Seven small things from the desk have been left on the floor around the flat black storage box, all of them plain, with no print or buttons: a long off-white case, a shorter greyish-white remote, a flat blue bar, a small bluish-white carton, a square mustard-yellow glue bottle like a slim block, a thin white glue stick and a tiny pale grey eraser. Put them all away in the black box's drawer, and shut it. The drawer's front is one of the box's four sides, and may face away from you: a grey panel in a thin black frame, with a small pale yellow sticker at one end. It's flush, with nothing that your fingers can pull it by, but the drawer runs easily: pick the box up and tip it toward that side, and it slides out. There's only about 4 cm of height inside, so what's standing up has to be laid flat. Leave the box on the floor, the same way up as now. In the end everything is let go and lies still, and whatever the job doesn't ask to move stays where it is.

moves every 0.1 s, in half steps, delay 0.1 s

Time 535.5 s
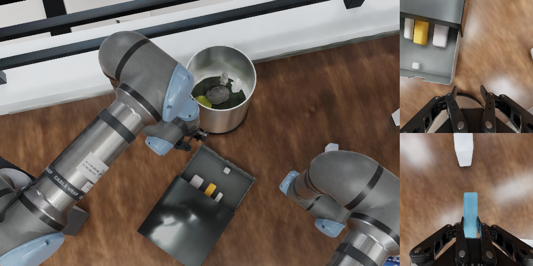C574 R611892297500600500597500474034 L482885358500600500407500537065

L290516567498468501500
L269512556498466501500
L266506537500464500500
L259502522500462500500
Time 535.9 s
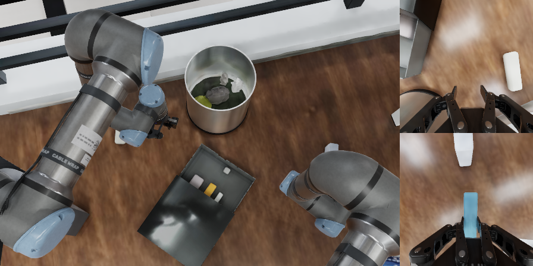C574 R611892297500600500597500474034 L454886368500600500403500523065

L271498506500462500500
L305494494500468500500
L355494488500476500500
L408496488500484500500
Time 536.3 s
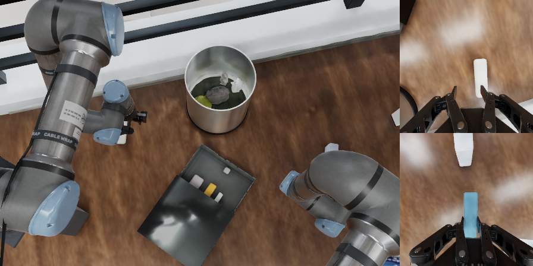C574 R611892297500600500597500474034 L427886370500600500400500508065

L446498490500490500500
L473500493
L487500494
L493500495
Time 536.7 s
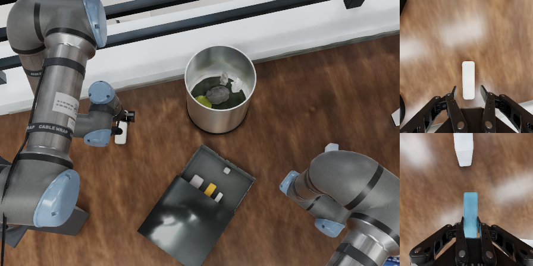C574 R611892297500600500597500474034 L419886370500600500400500503065

L497500495
L498500497
hold
hold
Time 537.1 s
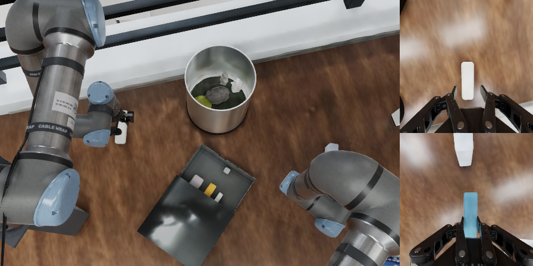C574 R611892297500600500597500474034 L418886369500600500400500502065

hold
R492500509500496500490
R462496531500486500490
R418488563500470500490
R364480596500452500490
R309470625500434500490
